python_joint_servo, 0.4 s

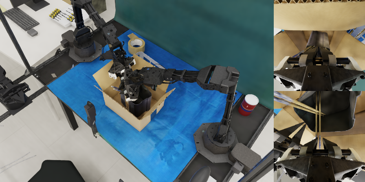R joints 15 10 13 5 34 133, -141 9 162, -19 52 -83, -56 -75 -34, 15. L joints -9 4 20 1 47 169, -65 50 143, -4 -33 -94, 100 2 -5, 0. Camera -617 -523 1074, 46 41 -79, 67 -74 0
right.servo_j([0.267, 0.173, 0.228, 0.091, 0.590, 2.328])
right.gripper.move(0.015)
left.servo_j([-0.158, 0.078, 0.346, 0.010, 0.812, 2.952])
left.gripper.move(0.000)

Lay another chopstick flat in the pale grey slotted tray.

right.servo_j([0.268, 0.172, 0.235, 0.091, 0.585, 2.330])
right.gripper.move(0.013)
left.servo_j([-0.153, 0.088, 0.345, 0.005, 0.826, 2.956])
